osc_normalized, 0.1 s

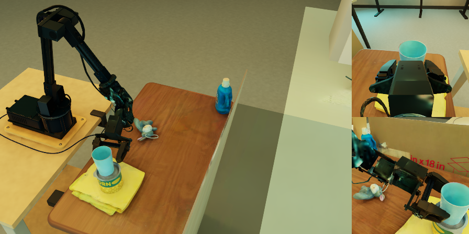R 251 -122 100, 13 -93 -35, -99 -13 -2, 51. Camera 600 -584 730, -26 70 -67, 94 35 0

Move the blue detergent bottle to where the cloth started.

[0.036, 0.076, 0.023, 0.015, 0.005, 0.044, -1.00]
